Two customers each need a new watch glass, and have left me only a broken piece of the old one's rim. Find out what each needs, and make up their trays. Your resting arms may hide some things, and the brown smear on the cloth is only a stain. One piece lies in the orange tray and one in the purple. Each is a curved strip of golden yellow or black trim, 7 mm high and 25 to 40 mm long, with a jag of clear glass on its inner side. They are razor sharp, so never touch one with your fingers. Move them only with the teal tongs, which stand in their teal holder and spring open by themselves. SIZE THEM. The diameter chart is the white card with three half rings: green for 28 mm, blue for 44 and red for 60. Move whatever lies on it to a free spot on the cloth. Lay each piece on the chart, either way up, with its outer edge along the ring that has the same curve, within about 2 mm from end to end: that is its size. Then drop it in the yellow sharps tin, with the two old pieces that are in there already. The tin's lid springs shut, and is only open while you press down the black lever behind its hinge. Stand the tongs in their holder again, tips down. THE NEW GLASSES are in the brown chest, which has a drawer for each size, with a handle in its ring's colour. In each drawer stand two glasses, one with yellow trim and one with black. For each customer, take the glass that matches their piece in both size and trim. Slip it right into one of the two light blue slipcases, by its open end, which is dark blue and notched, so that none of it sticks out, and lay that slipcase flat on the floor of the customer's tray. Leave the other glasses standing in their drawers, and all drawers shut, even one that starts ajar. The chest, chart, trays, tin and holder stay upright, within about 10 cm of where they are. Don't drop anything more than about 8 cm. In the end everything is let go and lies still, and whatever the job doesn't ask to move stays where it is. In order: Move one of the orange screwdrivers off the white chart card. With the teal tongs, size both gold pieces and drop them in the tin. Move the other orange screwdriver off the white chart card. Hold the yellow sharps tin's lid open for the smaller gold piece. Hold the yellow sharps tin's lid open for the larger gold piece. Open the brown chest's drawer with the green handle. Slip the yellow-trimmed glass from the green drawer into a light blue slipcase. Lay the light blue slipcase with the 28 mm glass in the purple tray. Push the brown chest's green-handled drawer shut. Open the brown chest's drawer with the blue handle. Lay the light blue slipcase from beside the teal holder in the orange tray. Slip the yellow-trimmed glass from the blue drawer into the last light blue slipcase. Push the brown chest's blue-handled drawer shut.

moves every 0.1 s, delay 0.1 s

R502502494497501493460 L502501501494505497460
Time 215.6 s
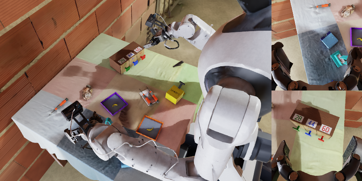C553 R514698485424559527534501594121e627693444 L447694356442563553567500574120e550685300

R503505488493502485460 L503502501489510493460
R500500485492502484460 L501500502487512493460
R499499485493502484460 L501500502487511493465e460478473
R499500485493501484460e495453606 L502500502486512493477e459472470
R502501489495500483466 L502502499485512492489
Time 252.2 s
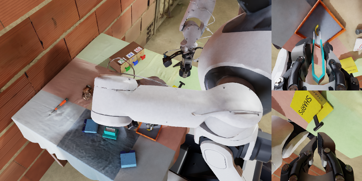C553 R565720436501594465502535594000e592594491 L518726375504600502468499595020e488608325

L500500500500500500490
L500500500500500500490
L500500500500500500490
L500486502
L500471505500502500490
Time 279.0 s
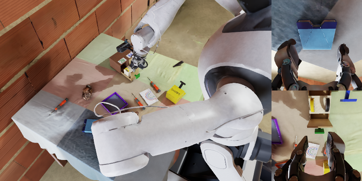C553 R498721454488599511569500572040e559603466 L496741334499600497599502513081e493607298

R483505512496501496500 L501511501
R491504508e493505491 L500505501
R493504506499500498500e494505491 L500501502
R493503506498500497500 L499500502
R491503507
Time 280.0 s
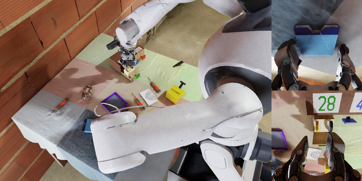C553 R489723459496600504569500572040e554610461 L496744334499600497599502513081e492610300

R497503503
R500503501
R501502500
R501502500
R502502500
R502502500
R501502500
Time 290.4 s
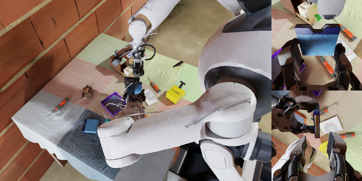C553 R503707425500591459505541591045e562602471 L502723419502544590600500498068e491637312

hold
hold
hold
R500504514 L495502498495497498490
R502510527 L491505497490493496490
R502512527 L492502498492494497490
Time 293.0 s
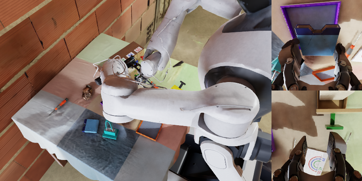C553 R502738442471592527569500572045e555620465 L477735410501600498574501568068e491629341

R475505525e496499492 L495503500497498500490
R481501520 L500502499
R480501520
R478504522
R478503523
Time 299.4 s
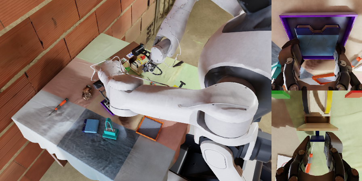C553 R515736463471592528569500572030e565613479 L475742411501600496572502569068e494635348

R500500500500500500509 L501500499500500500505
hold
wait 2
R500487501497500498500 L499485499
R500473500494500495500 L498470497
R494462506493500493500 L491474491501493500500
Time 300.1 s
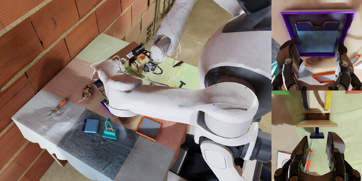C553 R516732462476594523569500572040e567610479 L475737410501600496572502569075e493633346

R491460508492500492500 L487486485501487500500
R491469510495501495500 L489496485500489500500
R485486519495501496500 L490498486500490500500
R483500527493500494500 L489499484500488500500
R481504532495501494500 L487499482500488500500
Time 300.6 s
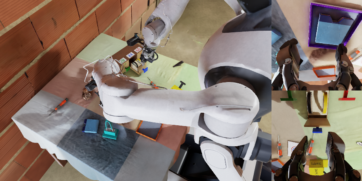C553 R511721468488599509569501573040e570601479 L468733403501600496557502582075e490629338

R483506530496501494500 L486500479500487500500e497506479
R482506529495500494500 L484500476500484500500e498508475
R489504520497500496500 L483500473501481499500
R496502509 L483500474501482499500
L489500483500489500500
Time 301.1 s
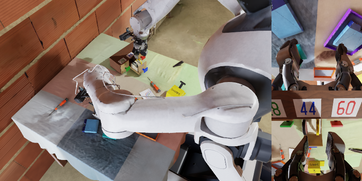C553 R505723478496600503569501572040e566606477 L459733391502600497532502595075e489631328

L490500486500491500500
L490500486501490499500
L488500482500489500500
L492501488500492500500
L494500492500494500500
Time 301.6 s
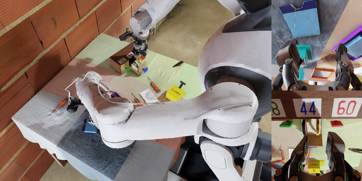C553 R505723478497600503569500572040e566606477 L455733384503600498517502599075e489632322

L495500492500495500500
L494500491500495500500
L495501492500495500500
L495501493500496500500
L496501494500496500500
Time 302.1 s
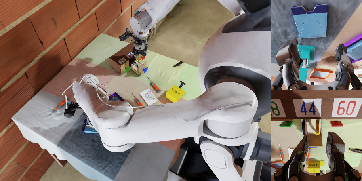C553 R505723478497600503569500572040e566606477 L452732381503600498509501600075e489632320

L496500494500496500500e499495499
L496500495500496500500e499494500
L495500495
L498500498
hold
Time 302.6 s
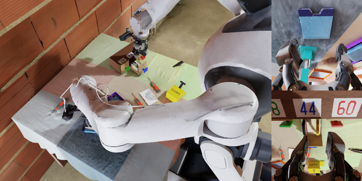C553 R505723478497600503569500572040e565606477 L451732379503600499505501600075e489631320

hold
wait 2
R500504500500501500480 L494512499500500500507
R500506500500501500480 L490521499500500500507
R500506500500501500487 L493520499499500500505
R499505500 L497517500
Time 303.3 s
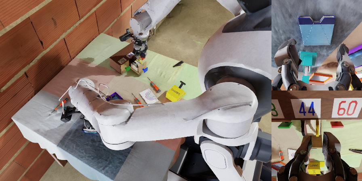C553 R506725478497600503570500572021e565607477 L448738379503600498504501600081e489634323

R499505500 L499516501
R500504499 L500516500
R499503499 L500512499
R499505500 L500506500
R499506500 L501502500
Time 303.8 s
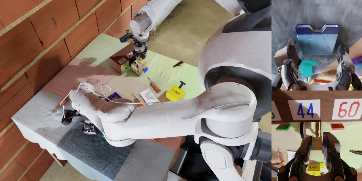C553 R506727478497600503570500571021e565609477 L447743379503600498504502600081e490638326

R500507500
R499507500
R499507500
R499506500
R500503500
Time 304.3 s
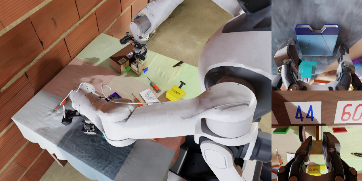C553 R506730478497600503570500571021e564611477 L447743379503600498504502600081e490638327

hold
hold
hold
R499500500500500500479 L500500500500500500460
R499500500500500500479 L500500500500500500460
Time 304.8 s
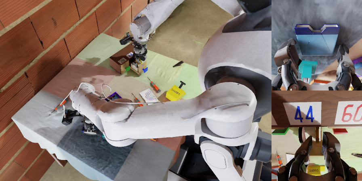C553 R506731478497600503570500571011e564612477 L448744379503600498504502600070e490638327

R500500500500500500490 L500500500500500500460
R500500499500500500494 L500501501500500500460
R500500500500500500494 L500501501500500500460
R500500500500500500494 L500501500500500500460
R500488500 L499483502
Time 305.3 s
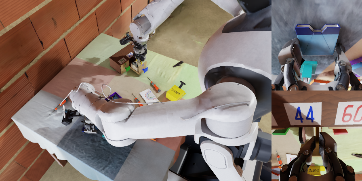C553 R505731478497600503570500571007e564610477 L447743379503600498504502600068e490636326

R500477500 L499465504
R499465500 L502465513502507502490
R499461498500499501494 L508475520503513504490
R498472498e511484505 L510488515501510503490
R497482492497494502494e509492506 L511492518501512504490
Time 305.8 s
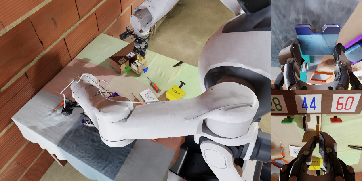C553 R506717477496600503569500573007e567603477 L450731385500600500516500599068e489630324

R498488483493489502494 L514493524502517506490
R498487480493487502494 L520492531503520506490
R498487481493487501494 L521492531503520506490
R498487480493487501494 L522493529502520506490
R497487480494487502494 L523493528502520506490
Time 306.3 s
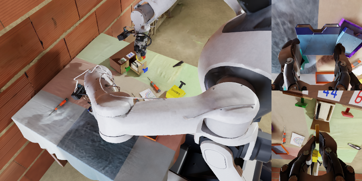C553 R506712468495599489551511585007e569600478 L459728397489599505546500589068e488627325

R497487479493487502494 L524494526505518506490
R497487479493487502494 L523495523507517506490
R497488481493487502494 L523497518510515506490
R497487481493487502494e503502504 L522497516513513507490e501510478
R497488481494487502494e502503504 L524498513514512506490e502513475
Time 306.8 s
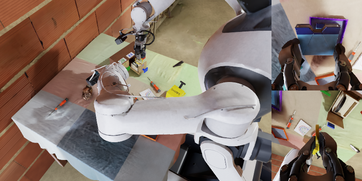C553 R505706457497597476529523593007e570598478 L470725409479595524570497571068e488626323

R497489479493487502494 L526498514514512505490
R498489479493487502494 L526499513513513506490
R498489480493487502494 L526500512513513506490
R498490479493487501494 L527501510513513506490
R498491479493487501494 L526501510513512506490
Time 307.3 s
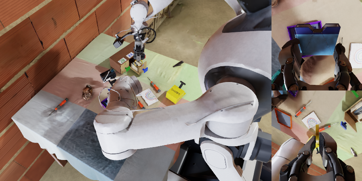C553 R505701447501593464506536593007e569600478 L482723416477582553585491551068e490632314

R497497477495490501494 L526501510513512506490
R498502476496493501494 L526501510513512506490e505515490
R499510475498496501494e493512498 L526501509513513506490e506516491
R499514477e493513498 L525501510513512506490
R501510484 L514502505507507503490
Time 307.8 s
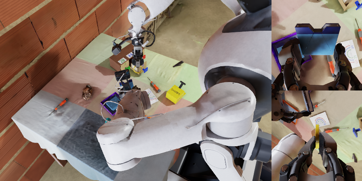C553 R504703436504591459495541591007e567602477 L495722421482563576596493528068e492637310

R500503494 L513504504506506503490
L513500508508507505490
L516502506507507503490
L509502503504504502490
L507502503504504502490
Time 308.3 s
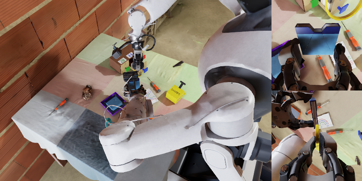C553 R504704434504591459495541591007e566604476 L501723424487553584598495518068e493641310

L507501504504504502490
L507502503503504502490
L507501503503503502490
L506501503503503502490
L506501503503503502490
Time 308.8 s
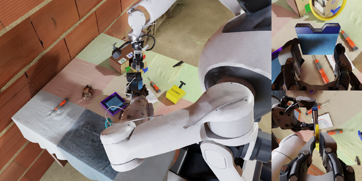C553 R504704434504591459495541591007e566604476 L504722425491546588599498511068e493643311

L506501504503503502490
L504502502502502501490
L502502501
hold
hold
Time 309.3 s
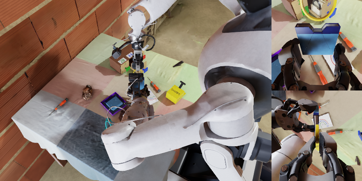C553 R504704434504591459495541591007e565604476 L506723426492544590600500509068e493644312

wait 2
R500501498
R499502496501499500494
R499504496
R499505496
R500507497
R500507497
R500507497
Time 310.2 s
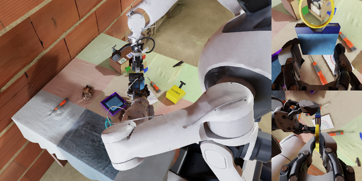C553 R504706432504591460494541591007e564605475 L506723426492544589600500509068e493644312

R501505498
R500500500 L500497501
R500500500 L500498501
hold
hold
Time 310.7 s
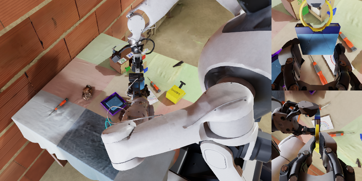C553 R503707432504592460494540591007e564605475 L506723426492544590600500509068e493644312

R500493503
R500486506
R499488505
R499494502
hold
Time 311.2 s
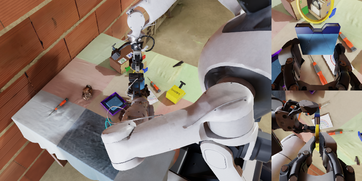C553 R504704433505591460494540591007e565604475 L506723426493544590600500508068e493644312

hold
hold
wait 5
R501501500
R502503500
R502505499
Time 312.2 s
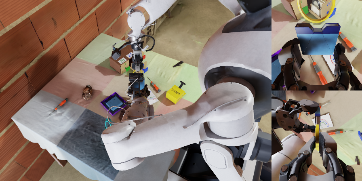C553 R504704433504591460494541591007e565604476 L506723426493544590600500508068e493644312

R501507499
R501509498
R501510497
R501510497
R501508498
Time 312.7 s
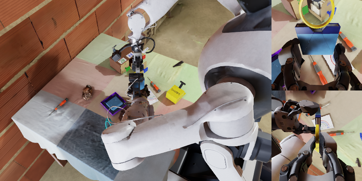C553 R504706432504591459494541591007e565605475 L505723426492544589600500509068e493644312

R502509498 L501498501
R500500500 L501497502
R500500500 L501496502
L501497502
hold
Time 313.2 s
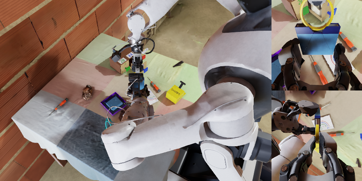C553 R504707432504591460494541591007e564605475 L505722426492543590600500509068e493644312

hold
R500495502
R500489504
R499490504
R499495502
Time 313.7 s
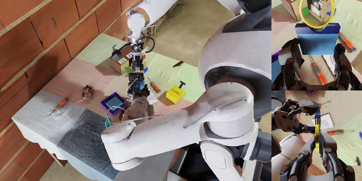C553 R503704433504591460494540591007e565604475 L506722426493543590600500508068e493644312

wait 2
R501501501
R502502502500500501494
R501504500
R501506499
R501508498
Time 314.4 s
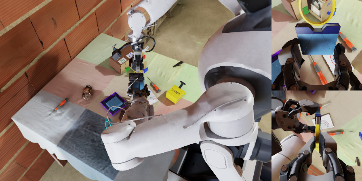C553 R504705433503591459494541591007e565604476 L506722426492544590600500508068e493644312

R502509497
R502509497
R501507498
R500500500 L500498502
R500500500 L500498501
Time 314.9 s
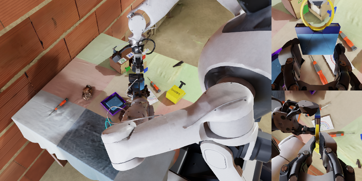C553 R504707432504591460494541591007e565605476 L506723426492544589600500509068e493644312

hold
hold
R500494503
R500486506
R499488505
R498495502
